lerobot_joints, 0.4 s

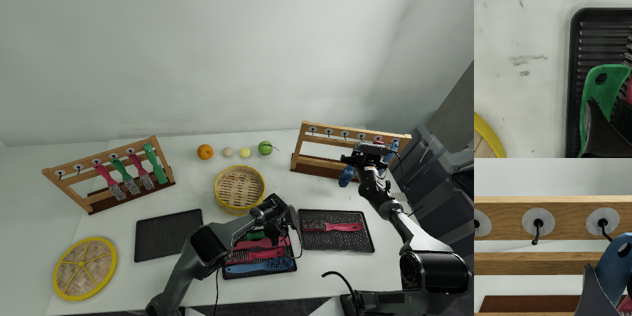R joints -6 87 -53 36 -17 -33, 455 -385 263, 93 -27 -26, -28 -96 1, 28. L joints -54 123 -95 2 65 34, 257 -51 40, 0 0 -100, -100 -3 0, 17. Camera -71 74 926, 62 -2 -79, -6 -100 -2
{"right_j1.pos": -6.1, "right_j2.pos": 86.8, "right_j3.pos": -52.7, "right_j4.pos": 35.6, "right_j5.pos": -17.4, "right_j6.pos": -32.5, "right_grip.pos": 28, "left_j1.pos": -53.7, "left_j2.pos": 123.2, "left_j3.pos": -95.1, "left_j4.pos": 1.5, "left_j5.pos": 64.9, "left_j6.pos": 33.5, "left_grip.pos": 17}

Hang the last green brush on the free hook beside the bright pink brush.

{"right_j1.pos": -6.0, "right_j2.pos": 86.7, "right_j3.pos": -52.4, "right_j4.pos": 37.1, "right_j5.pos": -17.6, "right_j6.pos": -33.5, "right_grip.pos": 12, "left_j1.pos": -53.7, "left_j2.pos": 123.2, "left_j3.pos": -95.1, "left_j4.pos": 1.5, "left_j5.pos": 64.9, "left_j6.pos": 33.5, "left_grip.pos": 17}
